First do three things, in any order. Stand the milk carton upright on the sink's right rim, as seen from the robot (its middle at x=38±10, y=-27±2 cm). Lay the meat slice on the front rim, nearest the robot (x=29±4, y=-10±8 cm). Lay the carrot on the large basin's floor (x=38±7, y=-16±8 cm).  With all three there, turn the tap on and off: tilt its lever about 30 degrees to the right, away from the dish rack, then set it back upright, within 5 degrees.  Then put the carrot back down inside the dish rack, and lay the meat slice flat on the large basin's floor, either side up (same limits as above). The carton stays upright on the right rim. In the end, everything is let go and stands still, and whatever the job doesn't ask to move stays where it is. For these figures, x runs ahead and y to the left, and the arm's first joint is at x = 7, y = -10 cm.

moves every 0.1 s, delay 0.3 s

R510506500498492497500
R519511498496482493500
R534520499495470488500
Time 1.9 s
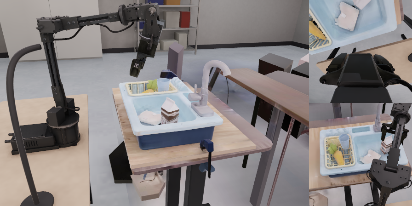C525 R486549410472594517514487598051

R545525500495463485500
R546527502496462485500
R544528502497464485500
R529524500498477490500
R513521499499490496500
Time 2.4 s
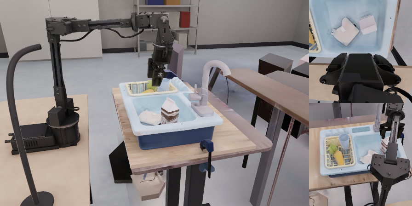C525 R502559410488599503464493593051

R504511498499495499500
R500503498499497500500
R500499498
R500499498
R500499498
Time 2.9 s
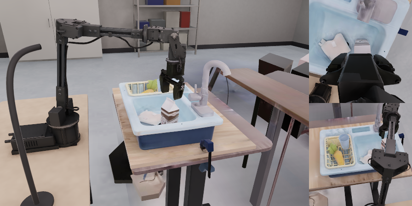C525 R511567410498600501446498584051

R500499498
R499499498
hold
hold
hold
hold
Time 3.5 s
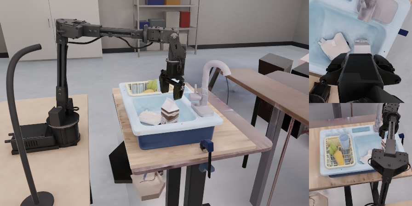C525 R511567410498600500444498583051

R500510499
R499520498500501499500
R498522499
R499518499
R499514499
R499512499
R500507499500501501494
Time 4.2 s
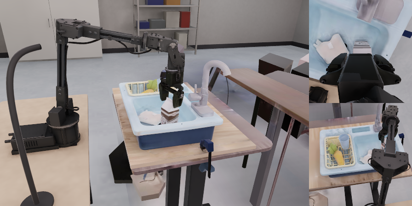C525 R511575410500600500444500583051

R500503499500501501494
R500501499500501500488
R500501499500501500488
R500501499500501500488
R500500499500501500488
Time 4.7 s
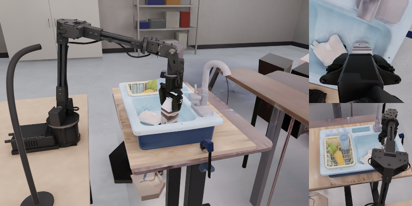C525 R510577410499600500444500583042

R500500499500500500494
R500500500500500500494
R500500500500501500494
R500500500500500500504
hold
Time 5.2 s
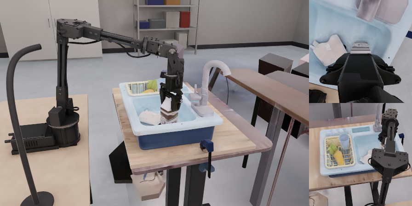C525 R510577410499600500444500583038

hold
R500490499
R499479499500499500500
R491465493500486500500
R486454487500474499500
R479459479500467498500
R475469474500462497500
R472480472500461498500
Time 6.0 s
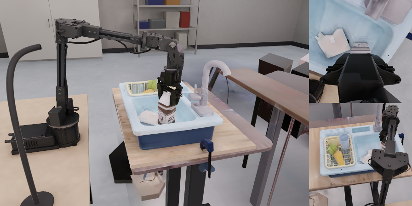C525 R507568409496600500427497569038

R470485472500462499500
R471488473500465500500
R473489475500467499500
R479498482500478499500
R486506488501489499500
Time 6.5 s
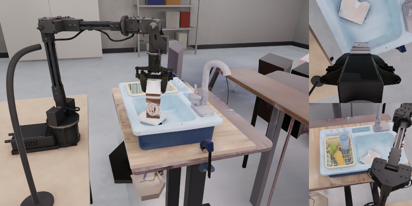C525 R496559396499600500400499499038

R494505494501495499500
R498500498
hold
R499498500
hold
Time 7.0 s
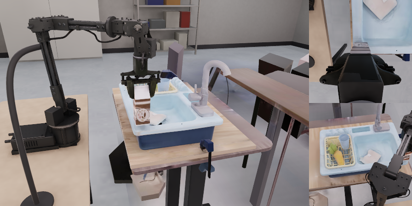C525 R490560391499600500403499476038

hold
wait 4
R500505500500502500500
R501510501500503500500
R500511501
R500510500501502501500
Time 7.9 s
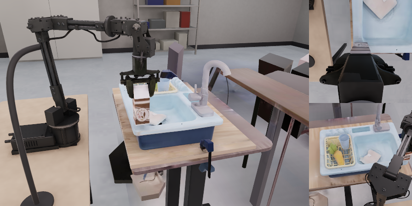C525 R490560390500600500403500476038

R500506501501501501514
R500502500500501500513
R501502501500501500509
R500501501
hold
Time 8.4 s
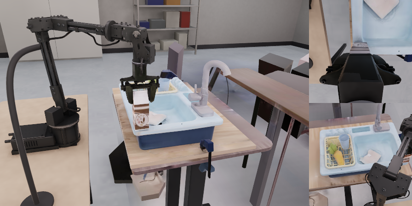C525 R490564390500600500403500476049

hold
hold
hold
hold
hold
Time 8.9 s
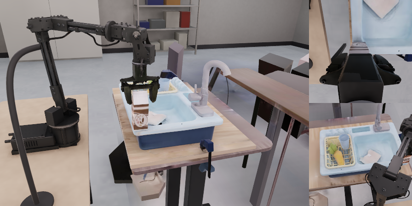C525 R490564390500600499403500477050

R501486500
R500471500
R503460502500500500500
R504457505500500501500
R510484516499499505500
R515512526498498508500
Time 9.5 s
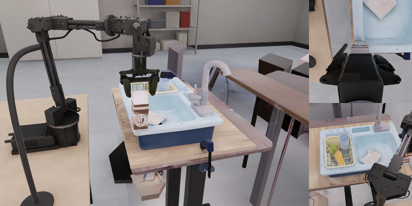C525 R489555391499600500402499478050

R519537537497496512500
R520548542496495514500
R521554545497494515500
R521555545497494514500
R519554542496495514500
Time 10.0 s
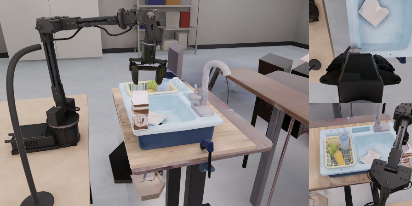C525 R496559403487599498403487481050

R518553541496495514500
R512543529497496509500
R507534517498497505500
R503517507499498502500
R501506503
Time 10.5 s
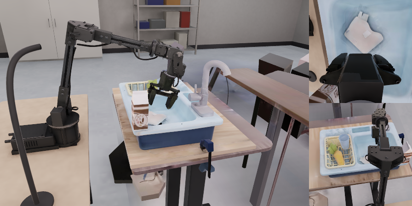C525 R504584421466594493409465478050

hold
R501501502
hold
R501507500499499500500
R501515498498499500500
R499516498
R499515498
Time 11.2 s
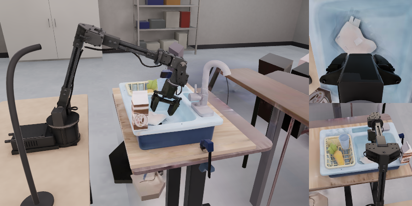C525 R505588422466594492409465478050

R495507498498499503500
R491502497497499506500
R492499506499500508500
R494497515500500508500
R493498519499500508500
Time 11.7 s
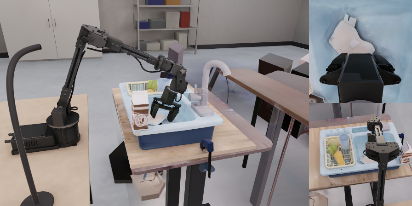C525 R504593422463593490410462478050

R492498519499499508500
R491499519499498508500
R492499518499499508500
R492502519500499505495
R492506518501499503495
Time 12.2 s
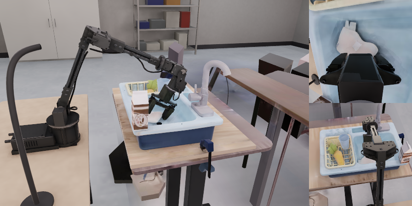C525 R499592428451586487416449480050

R493499512501499501492
R493492505501499501492
R493486501501500501492
R492482499501500501493
R489479498
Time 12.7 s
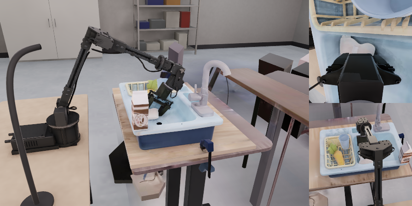C525 R497593434447584486419445480041

R487478497
R488480498500500500492
R490481498501500499495
R494488499501500500492
R497494500500500500492
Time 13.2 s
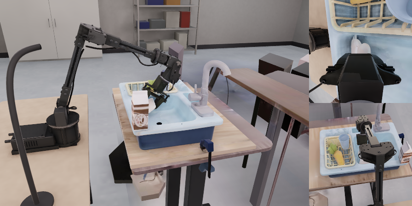C525 R493584433447583486419445480031

R499498500500500500492
R499498501501500501492
R499498501501500500492
R498498500500500500492
R499498500500500500493
